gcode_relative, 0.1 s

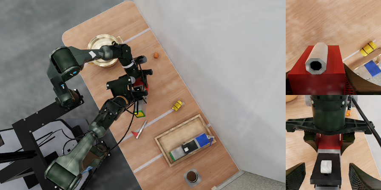R 281 -1 165, 49 28 -82, 85 -34 40, 61. L 332 26 76, 9 -64 -77, 85 -35 39, 48. Camera 213 -201 1102, 10 18 -98, 87 -49 0

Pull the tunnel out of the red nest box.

T1 G91 G1 X-4.1 Y-13.2 Z-2.8 A0.0 B0.0 C0.0 S69.6
T2 G91 G1 X0.0 Y0.0 Z0.0 A0.0 B0.0 C0.0 S3.2
